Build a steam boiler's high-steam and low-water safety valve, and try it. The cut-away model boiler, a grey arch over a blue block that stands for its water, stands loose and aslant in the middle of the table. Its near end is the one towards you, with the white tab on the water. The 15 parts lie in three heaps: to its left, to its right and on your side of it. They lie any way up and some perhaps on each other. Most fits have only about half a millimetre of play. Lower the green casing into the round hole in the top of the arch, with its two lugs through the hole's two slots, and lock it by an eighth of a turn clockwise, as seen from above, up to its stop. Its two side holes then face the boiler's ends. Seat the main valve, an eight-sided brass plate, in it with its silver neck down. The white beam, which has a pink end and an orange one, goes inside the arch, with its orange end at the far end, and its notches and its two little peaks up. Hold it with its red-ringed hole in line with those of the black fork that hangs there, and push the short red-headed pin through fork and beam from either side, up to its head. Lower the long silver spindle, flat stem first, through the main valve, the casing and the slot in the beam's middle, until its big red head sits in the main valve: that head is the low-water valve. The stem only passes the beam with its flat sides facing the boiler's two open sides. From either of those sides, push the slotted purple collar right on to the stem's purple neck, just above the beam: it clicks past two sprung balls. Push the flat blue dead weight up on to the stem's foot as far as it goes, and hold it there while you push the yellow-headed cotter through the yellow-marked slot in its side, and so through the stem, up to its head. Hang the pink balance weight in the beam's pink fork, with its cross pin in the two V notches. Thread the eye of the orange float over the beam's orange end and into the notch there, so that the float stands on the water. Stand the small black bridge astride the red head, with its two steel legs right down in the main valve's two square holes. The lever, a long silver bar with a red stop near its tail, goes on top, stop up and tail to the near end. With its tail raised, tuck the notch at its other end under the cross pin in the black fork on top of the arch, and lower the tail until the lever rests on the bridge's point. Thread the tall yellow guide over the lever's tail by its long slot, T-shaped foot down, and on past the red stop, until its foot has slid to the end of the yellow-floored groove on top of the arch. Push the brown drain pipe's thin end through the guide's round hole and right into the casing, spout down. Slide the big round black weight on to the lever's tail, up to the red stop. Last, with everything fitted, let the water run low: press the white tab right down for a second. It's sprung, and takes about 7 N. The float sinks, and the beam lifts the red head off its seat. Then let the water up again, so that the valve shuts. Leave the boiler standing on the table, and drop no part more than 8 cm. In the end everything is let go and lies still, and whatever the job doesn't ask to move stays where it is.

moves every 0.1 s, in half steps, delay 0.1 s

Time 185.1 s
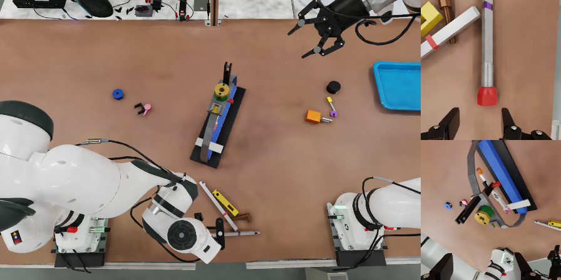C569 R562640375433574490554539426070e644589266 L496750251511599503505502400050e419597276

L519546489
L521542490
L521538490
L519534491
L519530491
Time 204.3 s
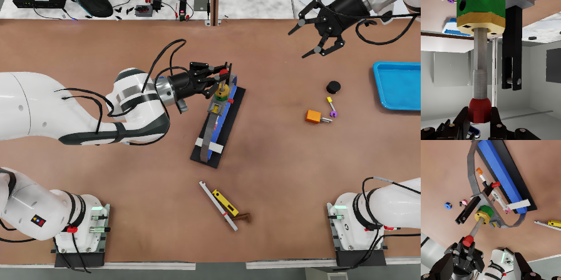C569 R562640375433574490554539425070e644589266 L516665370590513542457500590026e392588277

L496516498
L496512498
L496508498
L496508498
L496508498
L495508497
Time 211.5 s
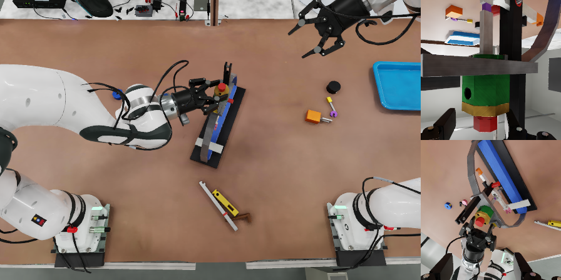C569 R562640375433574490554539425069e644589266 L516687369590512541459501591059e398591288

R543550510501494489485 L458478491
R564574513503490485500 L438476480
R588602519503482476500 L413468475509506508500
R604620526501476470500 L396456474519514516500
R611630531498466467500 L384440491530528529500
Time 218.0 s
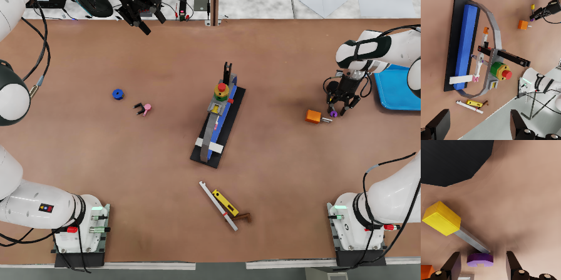C569 R646759381487584447597500476054e645616332 L462649397558571459576435494070e389599312

R493492501
R493492501
R494492500
R497492500
R499494498
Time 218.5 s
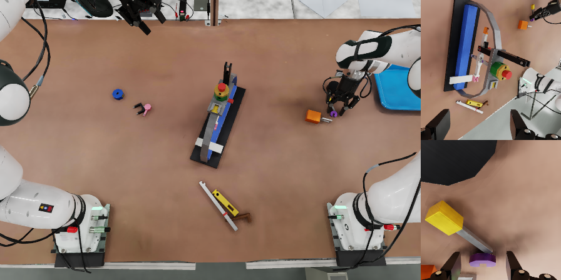C569 R645758381486584448597501475054e645615332 L462649397558571459576435494070e389599312

hold
hold
hold
hold
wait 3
R503502500497500500460
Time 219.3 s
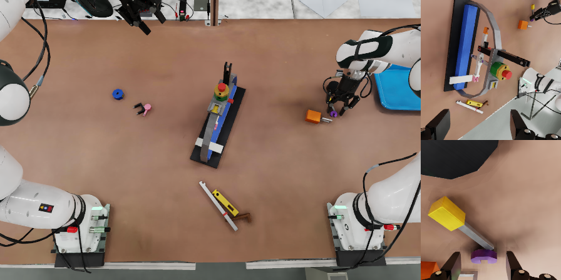C569 R645758381486584448597501475054e645615331 L462649397558571459576435494070e389599312

R503502500497500500460
R503502500497500500460
R503502500497500500464
R501502502499500498470
R500502503500500500470
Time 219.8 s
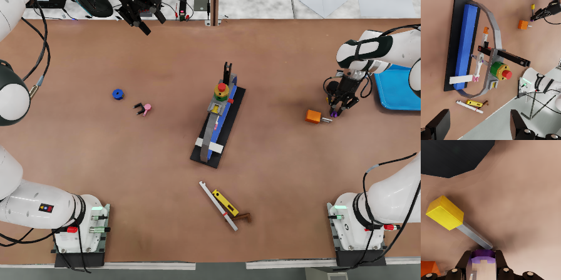C569 R645758380486584448597501475029e645615331 L462649397558571459576435495070e389599312

R500502503500500500470
R500502503
R500502503
R500502503
R500502503
R500502503
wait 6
R500486500
R500472500
R492440499500506500490
R482410497502510499490
R443386489507524496490
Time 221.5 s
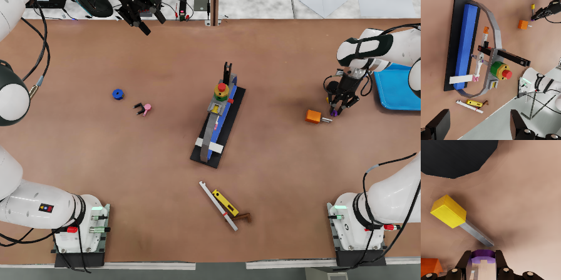C569 R644755381485583447597501475029e645614330 L462649397558571459576435495070e389599312

R406372480510536494490
R378372465513548494490
R364378453513554494490
R364390446513560494490
R369400446513566494490
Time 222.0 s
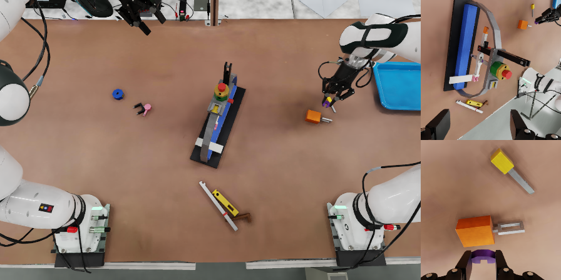C569 R625735382473586456588503452029e642603317 L462649397558571459576435495070e389599312

R373412448512570495490
R375420450510572496490
R375430450508574501490
R373436451505576503490
R373448451504576505490
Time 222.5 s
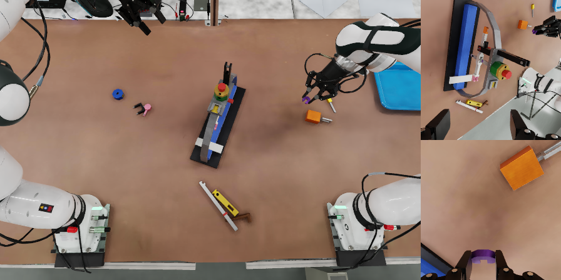C569 R597720378456587475559507419029e640593296 L462649397558571459576435495070e389599312

R374456452501576507490
R372470452501574510490
R372480452499572511490
R373494454496568514490
R374502455493566514490
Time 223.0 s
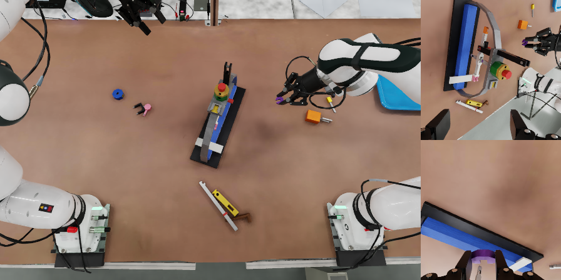C569 R568713373441581498515509402029e637590283 L462649397558571459576435495070e389599312

R373510459492562515490
R372518465492558515490
R376526472493550514490
R378530484494542511490
R393528505495530507490
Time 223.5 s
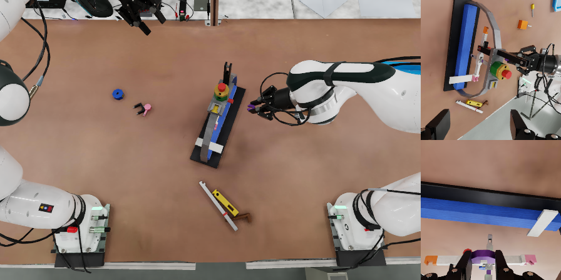C569 R540713364433572518477503403029e631591282 L462649397558571459576435495070e389599312

R406526520495522504490
R435520529500514500490
R460514530502508496490
R483510520503504495490
R498504510503502495490
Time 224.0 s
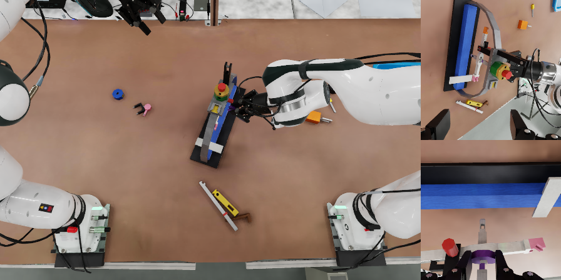C569 R524716366431569523466498406029e622595292 L462649397558571459576435495070e389599312

R507500502503502495490
R511498501505502493490
R513498500505502493490
R513498500505502493490
R509498498
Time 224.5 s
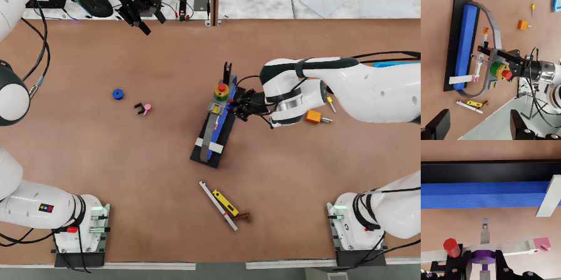C569 R523717367432570524466499406029e621595294 L462649397558571459576435495070e389599312

R507496499
R506496500
R504494502
R504494502
R503494503
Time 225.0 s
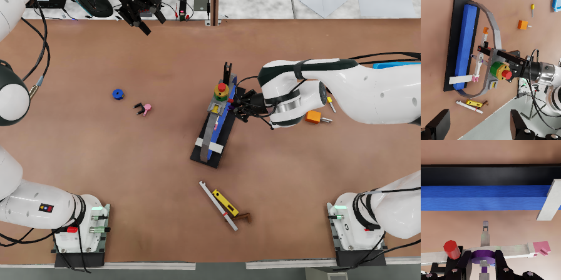C569 R524717366434571525465500406029e621595293 L462649397558571459576435495070e389599312

R503494503
R503494500
R503496500
hold
hold
R502502496
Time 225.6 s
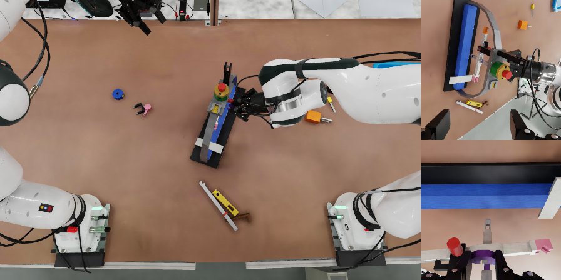C569 R524716367434570525465501406029e621595293 L462649397558571459576435495070e389599312

R502502496
R502502496
R496502498
R492502499
R487502500
R483502504
R480502507
R477502510
R474504512
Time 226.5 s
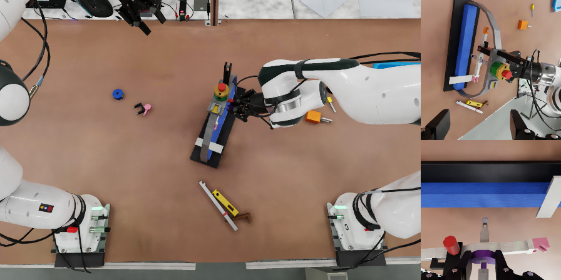C569 R523716366433570525466501406029e621595293 L462649397558571459576435495070e389599312

R472508514
R472512514
R471516515
R475518514
R479520513
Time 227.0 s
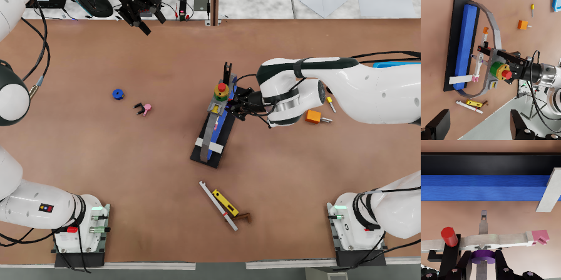C569 R521714367432569525466501406029e621595293 L462649397558571459576435495070e389599312

R484520512
R485520510
R485518510
R485518510
R487516509
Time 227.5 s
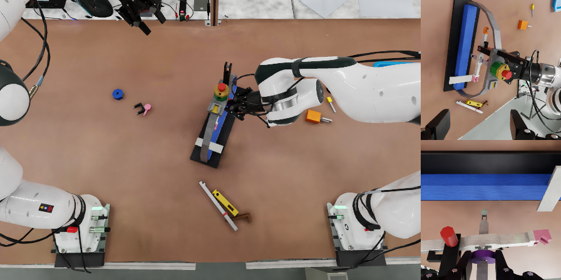C569 R520715367433569525466501406029e620596294 L462649397558571459576435495070e389599312

R488514505
R494508502
hold
hold
R504494499
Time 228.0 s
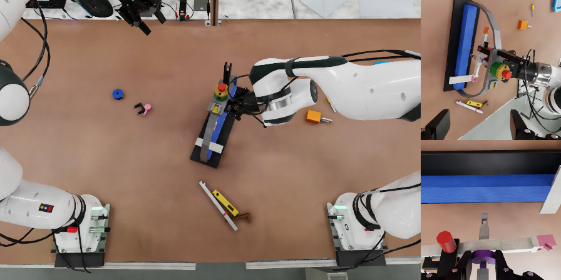C569 R518717368434571525465500406029e617598297 L462649397558571459576435495070e389599312

R504494499
R504494499
R504494499
R503494497
R503494497
